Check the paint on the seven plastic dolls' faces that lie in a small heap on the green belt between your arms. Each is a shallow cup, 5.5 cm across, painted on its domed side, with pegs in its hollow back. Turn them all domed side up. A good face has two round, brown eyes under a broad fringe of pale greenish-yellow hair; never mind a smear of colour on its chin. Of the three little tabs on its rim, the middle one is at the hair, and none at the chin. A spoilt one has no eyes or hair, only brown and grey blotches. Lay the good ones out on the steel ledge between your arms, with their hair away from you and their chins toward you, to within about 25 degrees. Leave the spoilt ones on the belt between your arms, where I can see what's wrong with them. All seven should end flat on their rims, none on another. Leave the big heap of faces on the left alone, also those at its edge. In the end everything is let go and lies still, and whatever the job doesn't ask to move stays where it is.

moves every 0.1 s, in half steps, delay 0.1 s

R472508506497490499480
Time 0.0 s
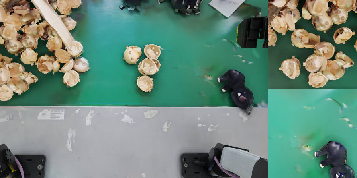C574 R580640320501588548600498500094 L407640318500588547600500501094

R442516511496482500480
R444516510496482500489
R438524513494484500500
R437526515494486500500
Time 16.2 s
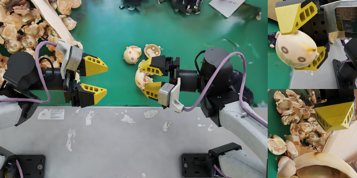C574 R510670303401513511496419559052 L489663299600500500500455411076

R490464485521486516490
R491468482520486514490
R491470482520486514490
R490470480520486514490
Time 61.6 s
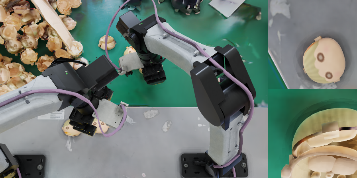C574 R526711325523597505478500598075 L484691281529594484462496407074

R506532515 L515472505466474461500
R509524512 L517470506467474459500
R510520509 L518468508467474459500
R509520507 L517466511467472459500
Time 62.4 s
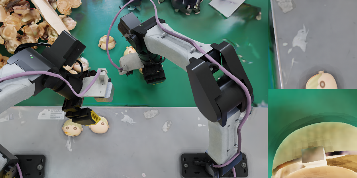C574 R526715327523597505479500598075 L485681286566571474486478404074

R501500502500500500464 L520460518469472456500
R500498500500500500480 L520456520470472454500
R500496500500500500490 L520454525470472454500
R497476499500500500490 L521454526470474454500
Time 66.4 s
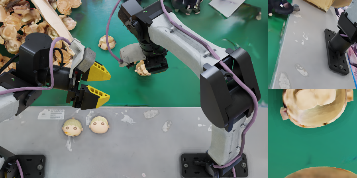C574 R526700328524597505479500598050 L491667295597520487499447415074

hold
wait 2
R495488493506494515490 L507492508492490490500
R491476486511488530490 L515482516483482478500
R486460480517482540490 L522472524478476470500
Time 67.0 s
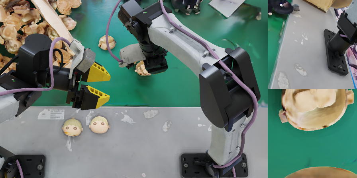C574 R527701327523597505479500598050 L490668295598518488500444417074

R477436485526480552490 L529454532480472463500
R467430493530478557490 L526444529492478467500
R467438491528478558490 L519444521501484474500
R464446490526476557490 L510450515508490482500
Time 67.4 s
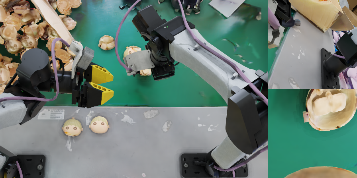C574 R526696322502599514473487595050 L493668297600507497503433426074

R463448488526474557490 L507466508508494488500
R461442487526474558490 L506478504505496492500
R460438485528474558490 L506482504504496494500
R458436486529474560490 L505488502505498496500
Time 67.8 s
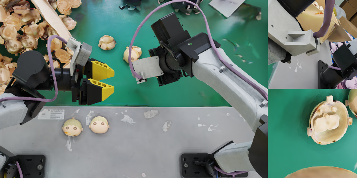C574 R525691317477595521469473591050 L494664298600502499501434425074

R458436486529474560490 L503496503
R460434485529472560490
R459432483531472559490
R459428481531472561490
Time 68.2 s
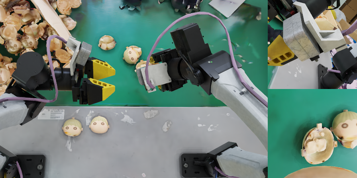C574 R522686313453584526470457585050 L494663299600500500501435424074

R458426479533472560490
R460424479533472560490
R462422478533472560490
R464422477534472562490
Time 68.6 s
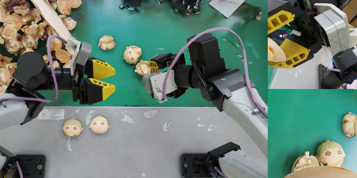C574 R519681309432567528475443578050 L494663299600501500501435424074

R465420475534472562490
R470430483528478547490
R473426485528478545490
R475428486527480543490
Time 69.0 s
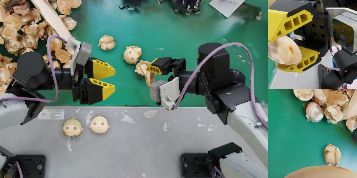C574 R516676306416548526483431571050 L494663299600501500501435424074

R482436481526482541490
R485442484521486533490
R487442488521488528490
R489442487521488528490
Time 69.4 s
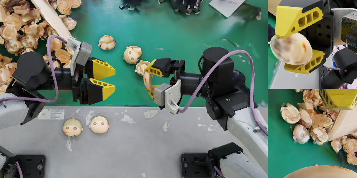C574 R514672304409533524490425566050 L494663299600501500501435424074

R490448485519488529490
R491450482519488529490
R492448484521488528490
R493450488519490523490
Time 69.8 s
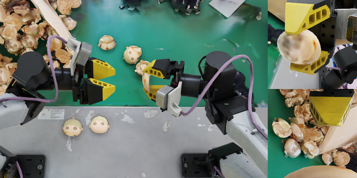C574 R512670302405523521495422563050 L494663299600501500501435424074

R497454493517492517490
R498462494515494511490
R500470494512496508490
R500474494509496507490
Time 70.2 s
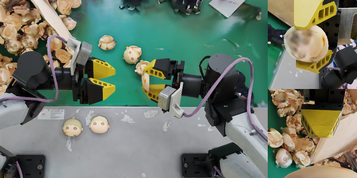C574 R512667301404517520498420560050 L494663299600501500501435424074

R500476494509498507490
R500480496508498505490
R501486497506498504490
R502494499
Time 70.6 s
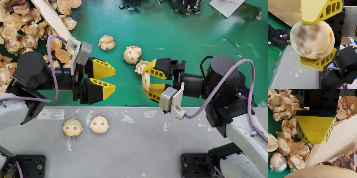C574 R512664301403514519500418557050 L494663299600501500501435424074

hold
hold
hold
hold
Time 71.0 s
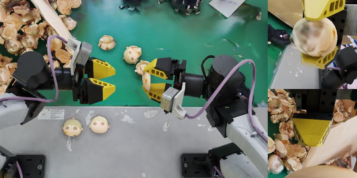C574 R512664301403513519500417556050 L494663299600501500501435424074

L530498501497498499505
L559496503495498498505
L557496504495496498500
L559492514496492495500
L564488516495490493500
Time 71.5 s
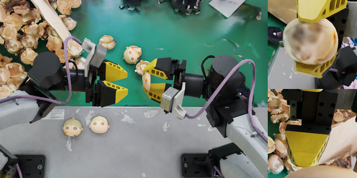C574 R512664301403513519500417556050 L502664297600502497499433425078

L554486518497490493500
L547486512498492494500
L540486515500492496500
L537486514500492496500
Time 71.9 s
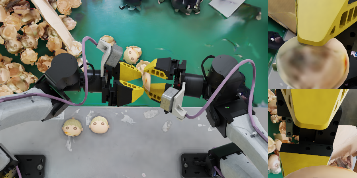C574 R512664301403513519500417556050 L512664298600501499500432426078

L533492509500494496500
L517498506499494498500
L508496510
L501494508
